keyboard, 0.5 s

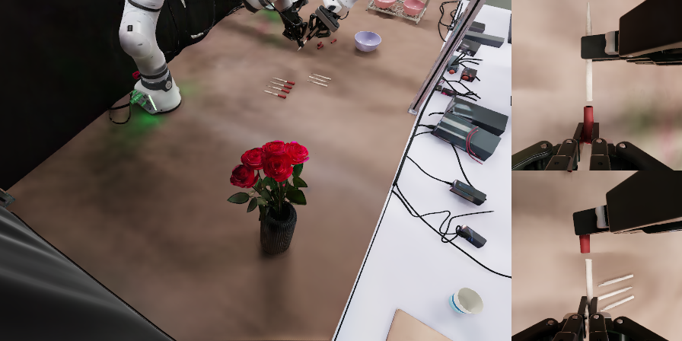R 212 748 1232, 47 84 -27, 73 -54 -42, 5. L 263 753 1306, -52 83 18, -73 -55 41, 12. Camera 869, 0 83 56, 100 0 0

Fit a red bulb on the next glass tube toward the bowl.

R> d2 r1 x5 L> a2 r3 s7 e1 x12
